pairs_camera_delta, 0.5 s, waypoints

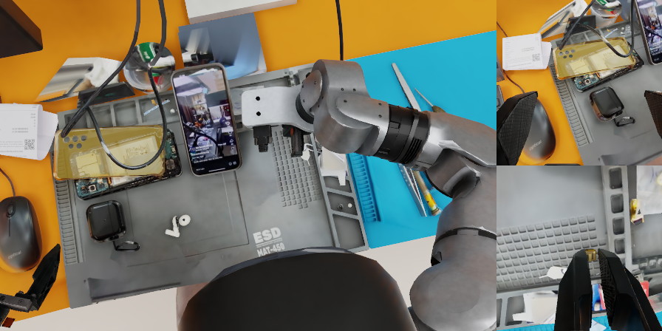R 59 -53 678, -23 19 95, -4 -98 19, 8. L -261 89 517, 17 -67 72, 98 17 -7, 82. Camera 698, 0 -18 -98

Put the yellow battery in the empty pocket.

R: position x=+54 y=+113 z=-22 rotation rx=-0.3 ry=-8.7 rz=-3.1 grip=-8
